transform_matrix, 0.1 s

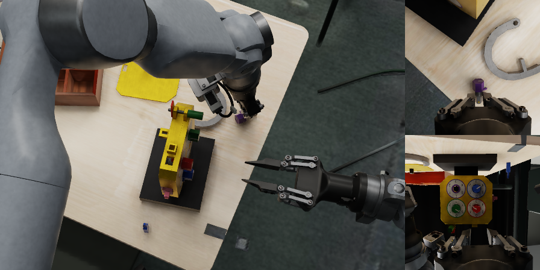R 406 75 161, -22 98 1, -98 -22 -1, 31. L 574 133 13, 11 -12 -99, 66 75 -2, 14. Camera 108 33 1015, 35 15 -92, 40 -92 0
right matrix: 0.005 -0.976 -0.217 0.406 0.010 -0.216 0.976 0.075 -1.000 -0.007 0.009 0.161; gripper: 0.031
left matrix: -0.747 0.656 0.106 0.574 0.646 0.754 -0.117 0.133 -0.156 -0.019 -0.988 0.013; gripper: 0.014

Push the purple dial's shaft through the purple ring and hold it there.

right matrix: 0.005 -0.977 -0.215 0.406 0.010 -0.215 0.977 0.075 -1.000 -0.007 0.009 0.161; gripper: 0.032
left matrix: -0.745 0.659 0.104 0.572 0.649 0.752 -0.118 0.132 -0.156 -0.020 -0.988 0.013; gripper: 0.000
